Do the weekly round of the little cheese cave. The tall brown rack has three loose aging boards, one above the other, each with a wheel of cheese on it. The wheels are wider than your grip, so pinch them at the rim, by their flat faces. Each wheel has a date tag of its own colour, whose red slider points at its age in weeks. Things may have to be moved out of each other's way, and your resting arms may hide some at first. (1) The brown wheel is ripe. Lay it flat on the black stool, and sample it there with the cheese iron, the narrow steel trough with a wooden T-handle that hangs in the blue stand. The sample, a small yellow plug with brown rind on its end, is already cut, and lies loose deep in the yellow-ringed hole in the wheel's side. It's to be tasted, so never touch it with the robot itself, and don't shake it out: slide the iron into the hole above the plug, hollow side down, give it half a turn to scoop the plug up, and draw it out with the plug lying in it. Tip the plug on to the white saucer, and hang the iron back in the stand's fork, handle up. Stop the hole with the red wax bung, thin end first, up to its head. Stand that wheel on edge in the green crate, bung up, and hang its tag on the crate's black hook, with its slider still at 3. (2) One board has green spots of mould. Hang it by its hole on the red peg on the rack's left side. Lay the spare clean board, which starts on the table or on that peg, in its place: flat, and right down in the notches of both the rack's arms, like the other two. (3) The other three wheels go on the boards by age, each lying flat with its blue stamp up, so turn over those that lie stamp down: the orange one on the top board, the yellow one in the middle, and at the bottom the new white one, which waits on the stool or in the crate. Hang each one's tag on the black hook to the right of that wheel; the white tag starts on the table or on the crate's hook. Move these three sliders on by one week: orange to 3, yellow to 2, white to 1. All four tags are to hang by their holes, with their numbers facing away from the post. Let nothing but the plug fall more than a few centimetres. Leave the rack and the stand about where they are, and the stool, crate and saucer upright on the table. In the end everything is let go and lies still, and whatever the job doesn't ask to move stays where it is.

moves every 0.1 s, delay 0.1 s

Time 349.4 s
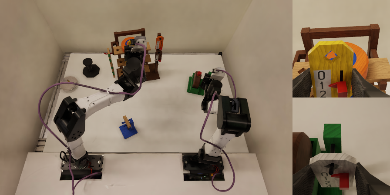C559 R593705406527516595596501472040 L482641407485485598599505515040

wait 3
R499499497
R499497494501499500500
R498495492
R498494492
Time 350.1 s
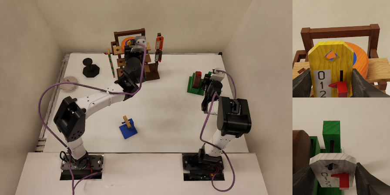C559 R593705405527516595596501472040 L482641407485485598599505515040

R497493492
R497494491502499500500
R496496487
R494498484
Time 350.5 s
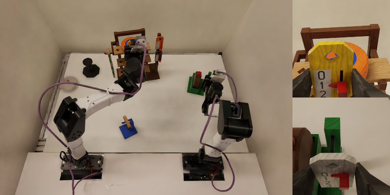C559 R592703402527515595596501472040 L482641407485485598599505515040

R486494482500496500500
R477488483500493500500
R465484486498489500500
R457487488495486500500
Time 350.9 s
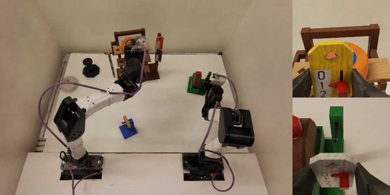C559 R589700396525514596597501475040 L482641407485485598599505515040

R456494489493486500500
R453504494490486500500
R452509500490486499500
R450510505490486499500
